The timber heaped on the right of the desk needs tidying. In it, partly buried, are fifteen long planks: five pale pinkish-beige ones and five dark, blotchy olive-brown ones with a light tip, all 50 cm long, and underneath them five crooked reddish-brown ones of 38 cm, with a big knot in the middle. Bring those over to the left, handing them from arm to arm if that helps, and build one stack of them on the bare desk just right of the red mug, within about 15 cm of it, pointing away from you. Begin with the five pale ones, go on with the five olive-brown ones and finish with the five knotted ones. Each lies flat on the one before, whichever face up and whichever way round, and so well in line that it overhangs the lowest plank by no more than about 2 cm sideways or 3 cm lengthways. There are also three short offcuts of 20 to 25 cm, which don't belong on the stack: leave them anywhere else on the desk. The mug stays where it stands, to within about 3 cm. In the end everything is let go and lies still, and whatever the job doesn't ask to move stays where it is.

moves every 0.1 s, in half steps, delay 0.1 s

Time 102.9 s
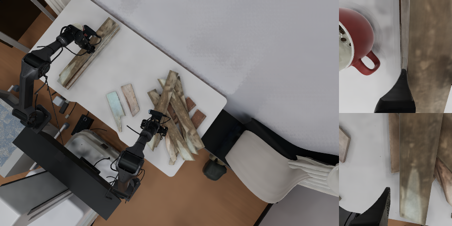C585 R479838257500600499595499468099 L379841376498600500577501437060

hold
hold
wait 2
R500516503500500497489 L500516500
R500532503500500497489 L500528503502498499490
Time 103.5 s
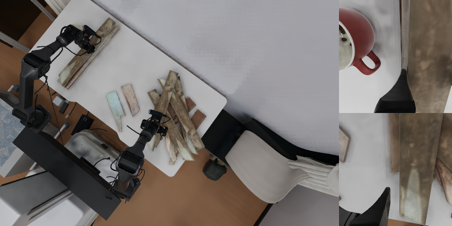C585 R479838257500600499595499468095 L379842376498600500577501436060

R498528504500500497493 L500526503
R498530501 L500524503
R497528500 L501520504
R497528500 L500518503
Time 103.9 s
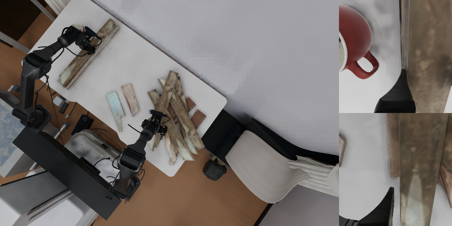C585 R480843257501600500595499468088 L378845376497600499577501436060

R497524500500498497500 L500518503
R497520500 L500516503
R494518499 L500514503
R494520495 L500510503
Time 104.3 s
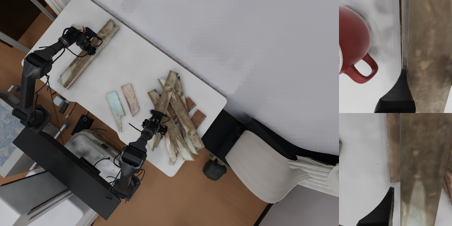C585 R480846258502600501595498468088 L379847376498600499577501436060

R492520493 L498510501
R494516492 L498508501
R494510492 L498508501
R494506492 L497508500
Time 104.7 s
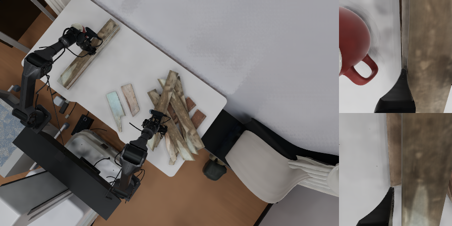C585 R480849258502600501595498468088 L379847376498600500577501436060

R494504492 L497508500
R494504492 L497506500
R494504492 L497506500
R495502494 L497506500
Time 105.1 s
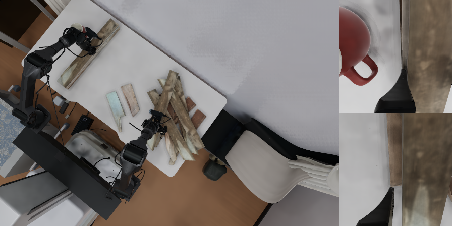C585 R479849258502600500595498468088 L379847376498600500577501436060

L497506500
L497506500
L499504498
L499504498
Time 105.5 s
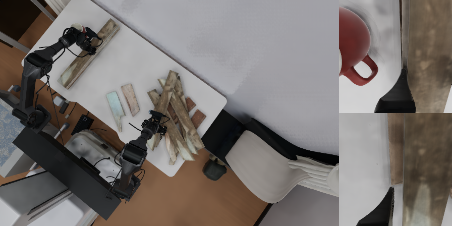C585 R479849257502600500595498468088 L379848376498600500577501436060

R500500500500500500460 L500504500499498498530
R500500500500500500460 L497504500499498498530
R500500500500500500460 L497504500500498500525
R500500500500500500460 L500498497500500500506
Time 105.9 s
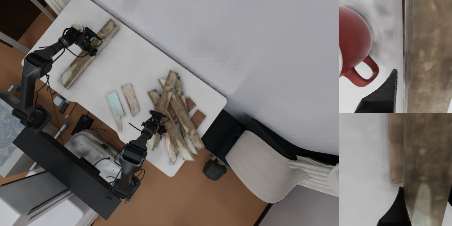C585 R479849257502600500595498468062 L378849377498600500578502437089

R500500500500500500460 L506494498
R500500500500500500460 L506494498
L504494499
L503486500
L503478500
R500498500 L512458486
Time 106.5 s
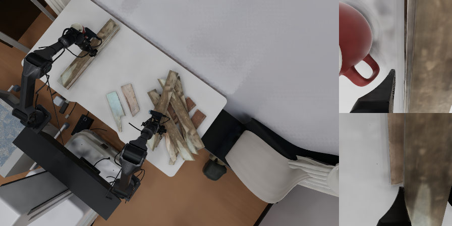C585 R479849257502600500595498468062 L377849377498600500578502437089

R500496500 L521440474502498499500
R500476500 L546436441499492498500
R499458498500500503490 L563442415497490500500
R482438503 L580458387497486500500
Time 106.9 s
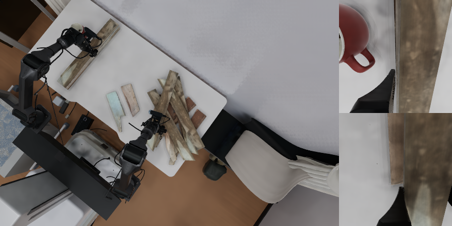C585 R479848257502600499595498469062 L383840370499600501580501440089

R467426512501500504490 L589468373497484500500
R426438525 L593474370497482500500
R396452535 L594476372499482498500
R368468541 L595476373500482497500
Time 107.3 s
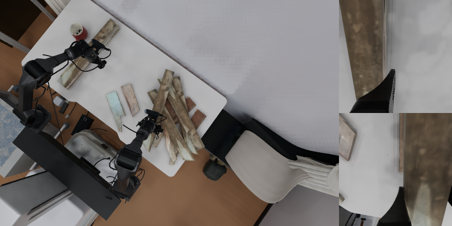C585 R469840259501600497595499470062 L397836349497600498585501447089

R355478544 L595474373500482497500
R350482543504506502490 L595474373500482497500
R350482547504504502490 L592474373499480498500
R354482549504504502490 L593472375499480498500
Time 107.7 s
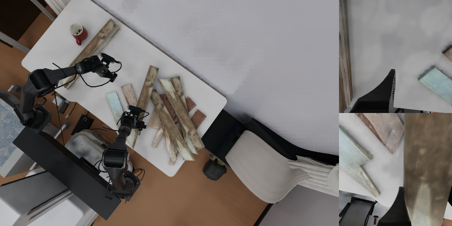C585 R445838264500600497595499470062 L413833328499600499589501455089

R356484551504504502490 L592470373499480498500
R377484543504504502490 L581482384497482500500
R399486536504504502490 L568496394497484502500
R438486527 L546514425497488502500
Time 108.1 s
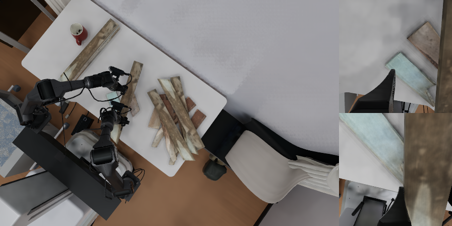C585 R423838269500600498595499470062 L428829310501600500593499463089

R467488520 L528526451497492502500
R488488517 L511534474497496502500
R495488514 L506538488
R498486514 L505530494
